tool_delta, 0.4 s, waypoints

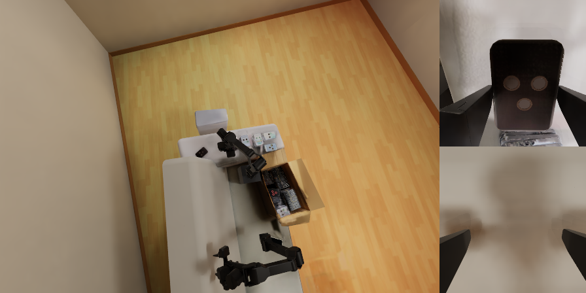R -18 1044 -419, -76 64 -11, -14 0 99, 86. L 74 1272 298, 2 100 -1, -18 2 98, 56. Camera 1329, 0 97 23, 100 0 0

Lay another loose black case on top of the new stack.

R500500500500500500500 L474503514500501488459
